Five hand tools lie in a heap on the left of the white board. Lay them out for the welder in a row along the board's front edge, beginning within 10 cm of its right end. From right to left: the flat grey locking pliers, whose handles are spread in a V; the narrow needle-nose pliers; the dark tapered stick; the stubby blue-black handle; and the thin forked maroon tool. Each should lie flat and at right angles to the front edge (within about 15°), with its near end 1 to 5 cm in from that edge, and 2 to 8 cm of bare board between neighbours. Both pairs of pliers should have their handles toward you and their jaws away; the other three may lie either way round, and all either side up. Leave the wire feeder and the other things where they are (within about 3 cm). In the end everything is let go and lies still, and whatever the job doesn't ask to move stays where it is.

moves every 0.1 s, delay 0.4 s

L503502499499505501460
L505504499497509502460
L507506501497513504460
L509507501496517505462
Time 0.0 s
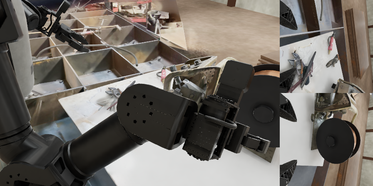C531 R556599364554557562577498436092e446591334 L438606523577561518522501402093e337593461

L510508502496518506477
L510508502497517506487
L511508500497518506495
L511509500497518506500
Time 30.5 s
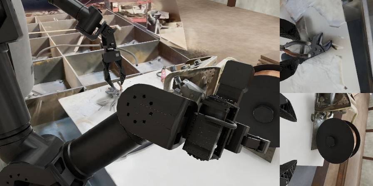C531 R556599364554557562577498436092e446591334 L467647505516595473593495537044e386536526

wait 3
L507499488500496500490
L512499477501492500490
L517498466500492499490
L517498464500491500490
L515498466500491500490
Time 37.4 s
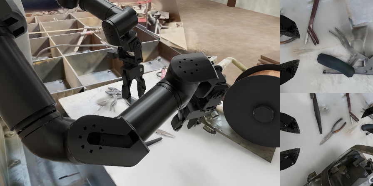C531 R530631406488592538594498534038e470575331 L490644468506600495572498569055e427538498

R485518526492482495500e511494523 L492499521504508503500
R485517526492483494500e510493523 L492500522504507503500
R485516525493483494500 L493501521504507503500
R487514523494484495500 L494501520504506503500
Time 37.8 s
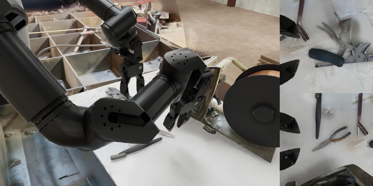C531 R524639416486596523582498557038e474574339 L487644475501600500580499561055e427534499

R492509515496490496500 L495501514503504502500
R493506513497492496500 L496502511502504501500
R493506512497491496500 L496503509502504501500
R492505513498492497500 L495504510502503502500
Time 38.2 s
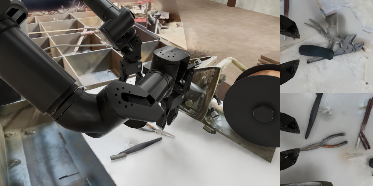C531 R518646426490599509566499575038e477572349 L485644483497600505586500552055e427531500

R495503510498494497500e505494508 L496503508502502502500
R496503508498495498500e505493506 L498502507502502501500
R499501504499496498500 L499500504e497504503
R499501504499497499500 L499501504e496505504
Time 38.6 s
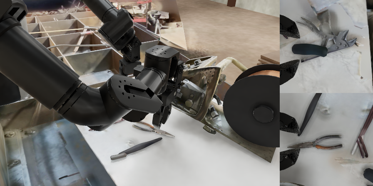C531 R515649431495600504555500583038e477572354 L483646488496600508588500547055e426530500

R498501505499497499500 L497503502500500500500
R497502505499497498500 L498503503500501501500
R497502505499496498500 L498502504501502501500
R496501506499496499500 L498503505
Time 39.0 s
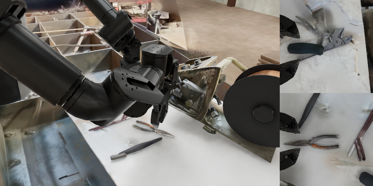C531 R514650434497600502550500587038e479571357 L483646490495599511590499544055e426531500

R498500504 L498502502
hold
hold
hold
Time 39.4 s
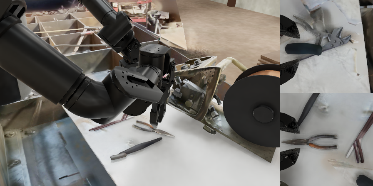C531 R513650436499600500546500589038e479571358 L482647491495599512590500543055e426531501

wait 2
R501504500 L500503500500501500500
R501507500500501500500 L500507500
R500511500 L499511500500502500500
R499514500 L500513500
R499516499 L500514500
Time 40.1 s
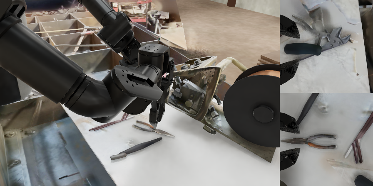C531 R513650436500600500545500589038e479571359 L482648491495599512591500542055e426532501

R499516499 L500514500
R499512499 L500511500
R499509499 L500508500
R499505500 L501504500e497507501
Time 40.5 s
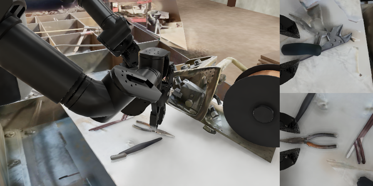C531 R513655437500600500546500589038e478571360 L482652491495599512592500540055e426534500

R499503500 L501502500e497506502
R499502500501500500463 L500501499499499499460
R499501500501500500463 L500500500500500499460
R500501499500501500473 L500499501500500500460
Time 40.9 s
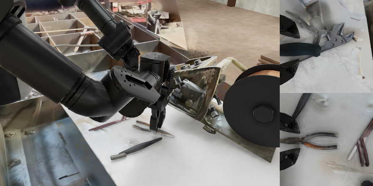C531 R513659436500600500546500589038e477572362 L482656492495599512592500540055e426537499

R501501499500501500483 L500499500500500500463
R500501499500500500483 L501499500500500500463
R500501499500500500483 L501499500500500500463
R500493499 L501493501
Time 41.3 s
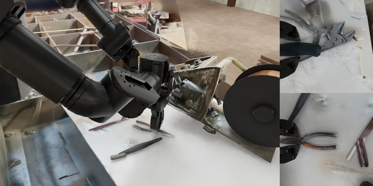C531 R513659437500600500546500589018e477572361 L482657491496599512592499540038e425539500

R500486499 L501486501
R502477500 L501477502
R503471501 L502472501
R503480502 L503481500
R502493502 L503492500
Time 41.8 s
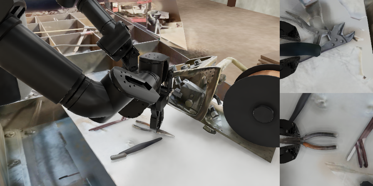C531 R512658436500600500545500589018e477572361 L482656491496599512592499539038e425538500

hold
L501498501
L501498501
L501498500
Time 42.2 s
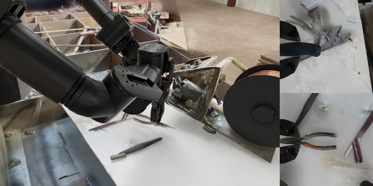C531 R513650437500600500545500589018e479571359 L482648491496599512592499539038e424533502

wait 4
R499499495500497500490 L499500493500495500490
R498499490500494500490 L498499487499490500490
R498499485500491500490 L498499476498485499490
R497499483500488500490 L497499472499481499490
R497500480499487500490 L497499467498481499490
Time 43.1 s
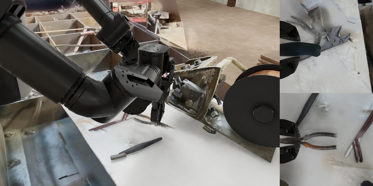C531 R513650436500600500545500589018e479570358 L482648491495599512591499541038e425533502

R496500480499488500490 L498499467497481499490
R497500481500488500490 L497499468497481499490
R497500481500487500490 L497500467498481498490
R497500480499488500490 L496500465497480498490
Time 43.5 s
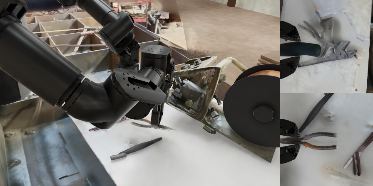C531 R512649430500600501532500595018e480569352 L480647483494599510579499562038e426538499

R497499481499488500490 L495501464496479499490e502514487
R497499481500488500490e505488485 L497500471498479499490
R498500481500488500490e505488485 L497501471499478499490
R498500480499487500490 L493501466498477499490
